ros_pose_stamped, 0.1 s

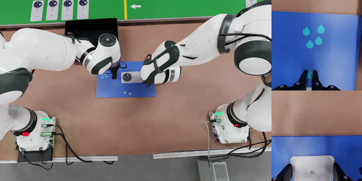R 259 -78 9, 0 28 -96, -100 -1 0, 73. L 273 97 32, 1 2 -100, 100 3 1, 11. Camera -158 -8 1029, 31 -1 -95, -4 -100 0
right_pose: {position: {x: 0.2586, y: -0.0782, z: 0.0090}, orientation: {x: -0.702, y: 0.698, z: 0.100, w: 0.099}}
right_gripper: {position: 0.0734}
left_pose: {position: {x: 0.2729, y: 0.0972, z: 0.0319}, orientation: {x: -0.695, y: -0.719, z: -0.011, w: 0.004}}
left_gripper: {position: 0.0114}

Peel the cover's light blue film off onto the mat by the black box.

right_pose: {position: {x: 0.2585, y: -0.0781, z: 0.0092}, orientation: {x: -0.702, y: 0.698, z: 0.100, w: 0.099}}
right_gripper: {position: 0.0603}
left_pose: {position: {x: 0.2637, y: 0.1296, z: 0.0331}, orientation: {x: -0.705, y: -0.709, z: 0.000, w: 0.002}}
left_gripper: {position: 0.0007}
